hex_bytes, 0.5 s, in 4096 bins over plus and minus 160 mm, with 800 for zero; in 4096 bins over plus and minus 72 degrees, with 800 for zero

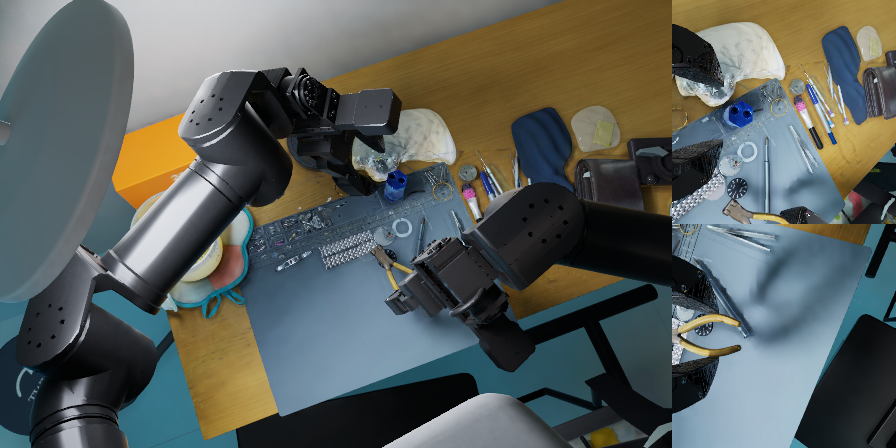R 112 897 153, -12 98 13, -74 0 -67, 44. L 62 857 325, 53 84 -5, -19 6 -98, 53. Camera 960, 0 96 27, 100 0 0

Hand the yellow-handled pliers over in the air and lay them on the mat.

800800800800800800FFF90BC9B8B461A7B7ABD699
